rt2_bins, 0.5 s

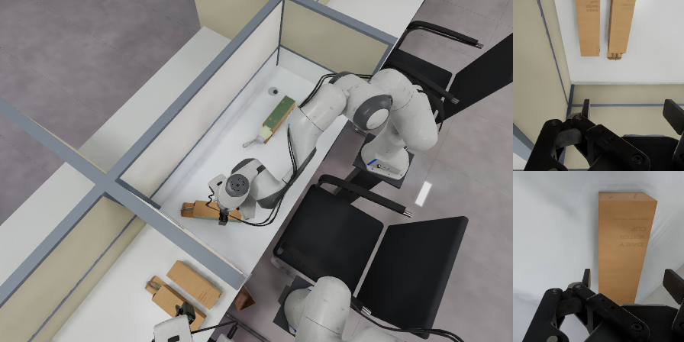R 466 225 107, 22 11 -97, -43 90 0, 87. L 355 587 397, 47 0 -88, 4 100 2, 88. Camera 223 363 1166, 19 -31 -93, -86 -52 0

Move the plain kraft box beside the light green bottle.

0 128 128 128 129 128 129 0 128 128 128 128 128 128 0
